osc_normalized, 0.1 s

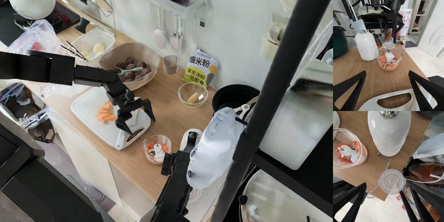R 376 -387 100, 30 17 -94, 49 -87 -1, 99. L 416 -143 79, -17 -95 -26, -98 18 0, 99. Camera 13 -628 940, 47 42 -78, 67 -74 0

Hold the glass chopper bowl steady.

[-0.036, -0.029, -0.016, -0.005, 0.003, 0.004, -0.99, -0.004, -0.010, -0.006, 0.000, 0.000, 0.000, -1.00]
